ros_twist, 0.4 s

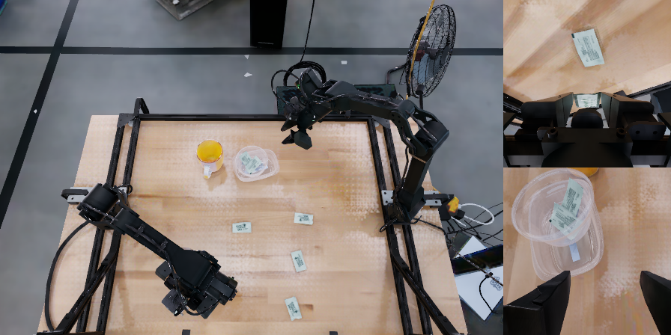R 231 -98 125, -14 61 -78, 99 2 -16, 49. L -253 198 63, -30 34 -89, -62 -78 -9, 37. Camera -307 6 1039, 42 0 -91, 1 -100 0

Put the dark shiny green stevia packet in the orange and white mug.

right_twist: {linear: {x: 0.000, y: 0.000, z: 0.000}, angular: {x: 0.00, y: 0.00, z: 0.00}}
right_gripper: {position: 0.050}
left_twist: {linear: {x: 0.006, y: -0.008, z: -0.002}, angular: {x: 0.00, y: -0.02, z: 0.01}}
left_gripper: {position: 0.027}
